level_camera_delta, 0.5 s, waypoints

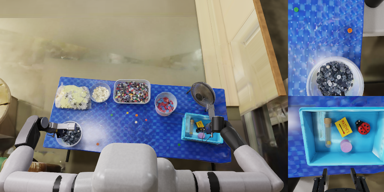R 381 1234 213, -1 100 0, 99 1 -16, 52. L -493 1277 217, 17 99 0, 1 0 -100, 12. Camera 1419, 1 94 34, 100 -1 0

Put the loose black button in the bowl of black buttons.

R500500500500500499499 L500543500500500500496
